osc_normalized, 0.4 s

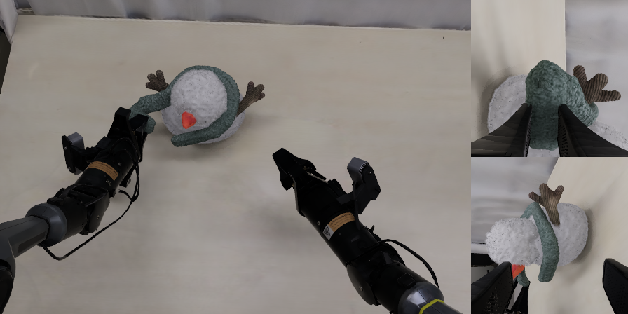R 343 -74 176, 75 50 -43, -21 -44 -87, 69. L 422 200 118, 85 -20 -49, 47 -11 87, 19. Camera 85 -4 925, 34 3 -94, 8 -100 0

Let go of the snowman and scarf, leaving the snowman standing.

[0.001, 0.002, 0.001, 0.000, 0.000, 0.000, -0.41, 0.000, 0.000, 0.000, 0.000, 0.000, 0.000, 1.00]
